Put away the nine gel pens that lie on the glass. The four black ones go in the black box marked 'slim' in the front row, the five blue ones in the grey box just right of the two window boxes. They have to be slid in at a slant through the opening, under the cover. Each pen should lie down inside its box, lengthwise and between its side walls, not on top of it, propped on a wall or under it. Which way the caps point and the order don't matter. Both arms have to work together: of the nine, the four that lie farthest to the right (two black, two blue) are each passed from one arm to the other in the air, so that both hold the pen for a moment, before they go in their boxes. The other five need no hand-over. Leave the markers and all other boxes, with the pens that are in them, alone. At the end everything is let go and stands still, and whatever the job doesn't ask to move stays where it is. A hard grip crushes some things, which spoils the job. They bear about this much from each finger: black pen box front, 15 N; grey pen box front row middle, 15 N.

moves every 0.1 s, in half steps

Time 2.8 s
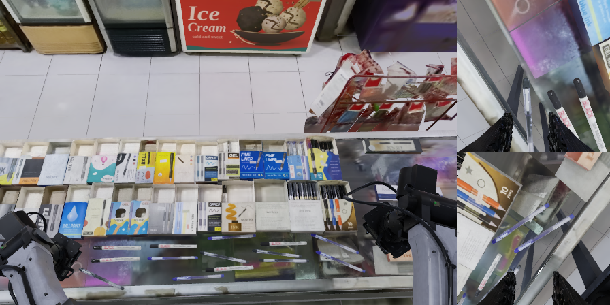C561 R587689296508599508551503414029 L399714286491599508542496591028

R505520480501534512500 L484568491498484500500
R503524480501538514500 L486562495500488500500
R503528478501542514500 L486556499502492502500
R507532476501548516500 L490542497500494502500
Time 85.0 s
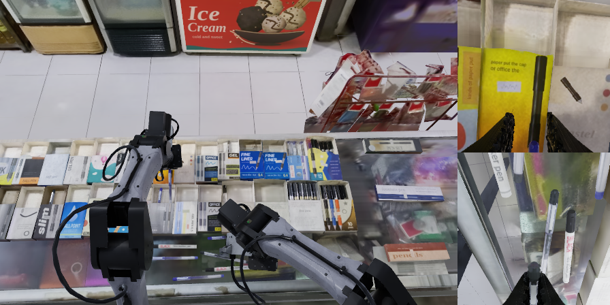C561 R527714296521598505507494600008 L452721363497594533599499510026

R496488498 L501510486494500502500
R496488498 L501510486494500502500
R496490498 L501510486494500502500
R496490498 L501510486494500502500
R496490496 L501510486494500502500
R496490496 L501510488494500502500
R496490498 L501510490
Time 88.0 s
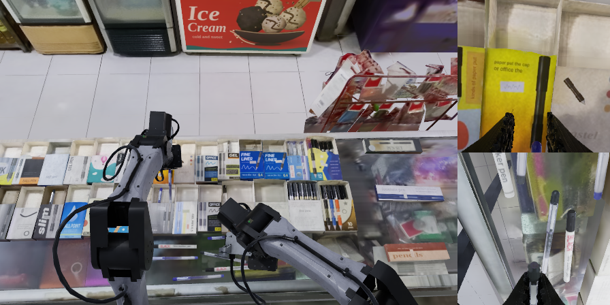C561 R526713295520598504507494600008 L452721363496594533599501511026

L502504500
hold
hold
hold
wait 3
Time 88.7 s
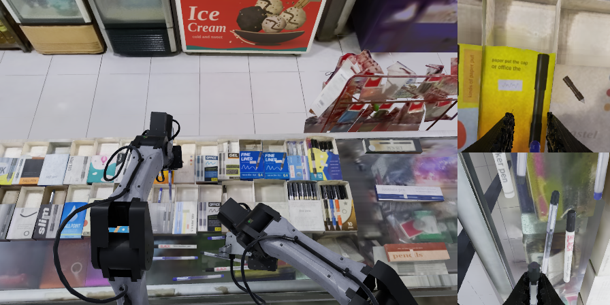C561 R526713295520598504507494600008 L452721363496594532599501511026

hold
hold
hold
hold
hold
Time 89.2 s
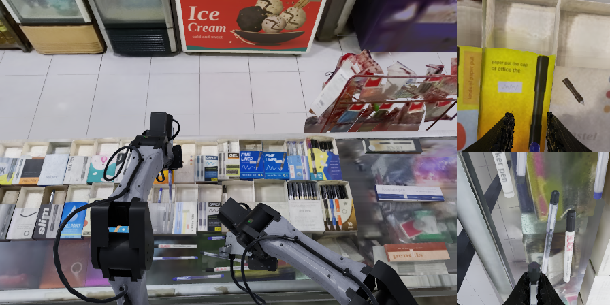C561 R526713295520598504507494600008 L452721363496594533599501511026

L500500500500500500481
L500500500500500500481
L500500500500500500491
hold
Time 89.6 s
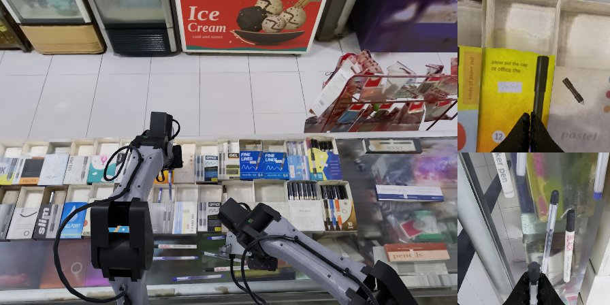C561 R526713295520598504507494600008 L452721363496594533599501511004

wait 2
L505506486492500496500
L510510472486500493500
L510514457480500491500
L511516443472502490500
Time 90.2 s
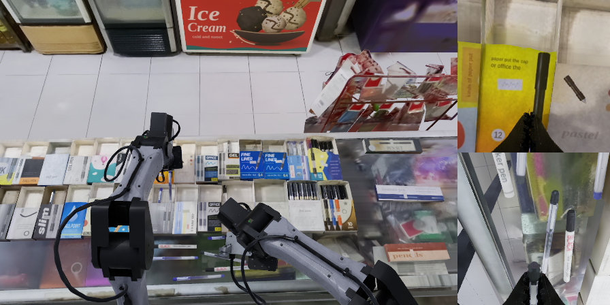C561 R526713295520598504507494600008 L452722362496595531599501512003

L512516431469502490500
L514514425465502490500
L514512423465502490500
L516510421463500488500
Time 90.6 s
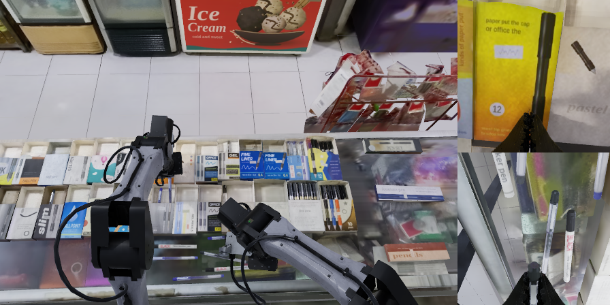C561 R526713295520598504507494600008 L452724355497598520599501511003

L516508423465500488500
L516506427467500488500
L516502435471500488500
L515496441473500488500
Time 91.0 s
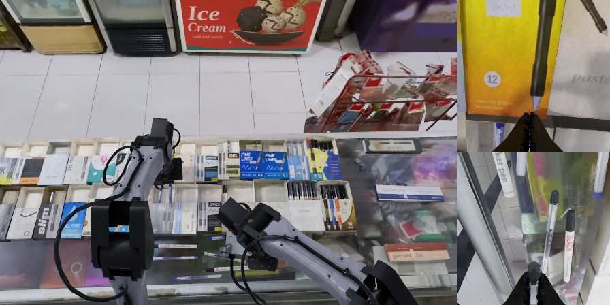C561 R526713295520598504507494600008 L453725349499599511599500511003

L515490445475500489500
L517478453477500489500
L516468461479500489500
L516466471485500489500
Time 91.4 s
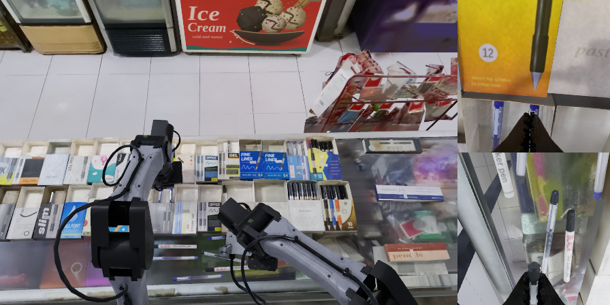C561 R526713295520598504507494600008 L454725345500600504599500511003

L513472479489500489500
L513480477488500491500
L513480481490500491500
L511480483490500491500
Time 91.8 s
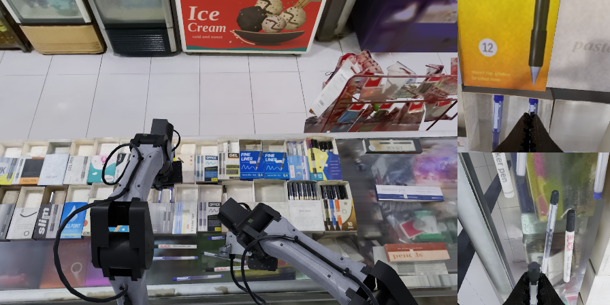C561 R526713295520598504507494600008 L454724345501600503599499511003

L513480485492500492500
L513480485492500492500
L513480485492500492500
L513480485492500492500
L513480485492500492500
L513480485492500492500
L513480485492500492500
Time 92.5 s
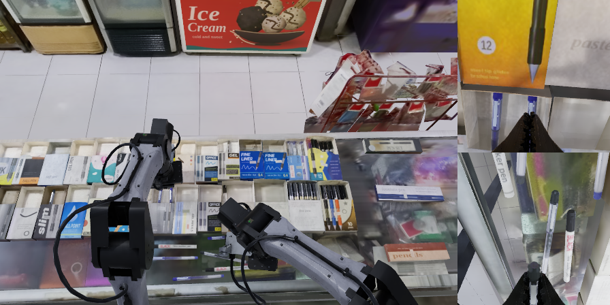C561 R526713295520598504507494600008 L454723344502600502599498511003

L511484487492500494500
L507488486494500496500
L503494488
L503496490
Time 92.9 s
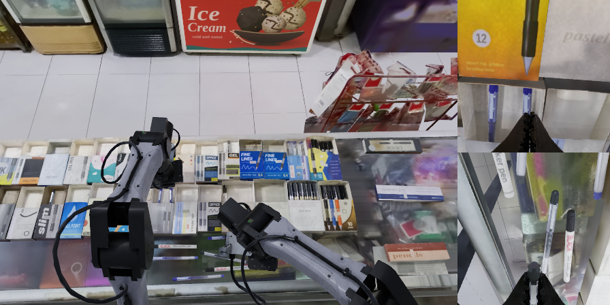C561 R526713295520598504507494600008 L455722344504600500599496511003

L500496492
L500496494
L500496494
L500496494
L500496494
L500496494
L500496494
L500496496
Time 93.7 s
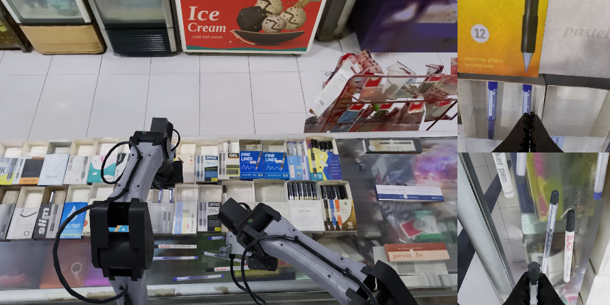C561 R526713295520598504507494600008 L455722343504600499599496511003

L500496498
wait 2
R500500506500516500493 L524482493
R499500514498530500493 L547466489
R497500518496544500493 L569452484502486500540
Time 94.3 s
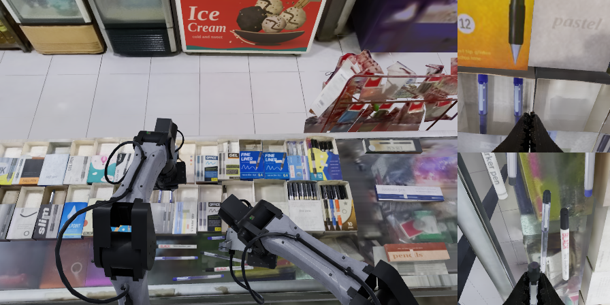C561 R526712298518598504515493599008 L459722341504600497599497512013

R497508516492550498493 L579438484504472502540
R500514504490536495493 L553442489506472502521
R502514502490538495493 L534444494508464502500
R500510504490542495493 L520450493506456504500
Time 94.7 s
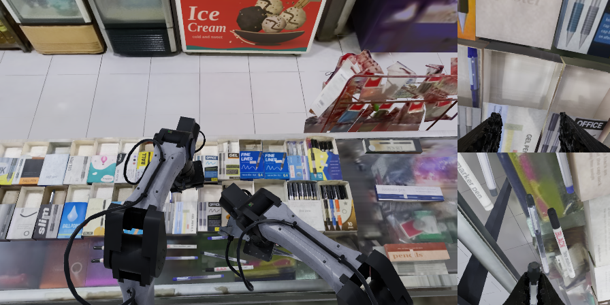C561 R526712300518598499534494594008 L470717339503600497597497523043

R499510510490550497493 L518454493506450506500
R499510510490552497493 L518456495508448508500
R500512508488554497493 L520458495508446508500
R498512508488554497493 L514458497507446510500
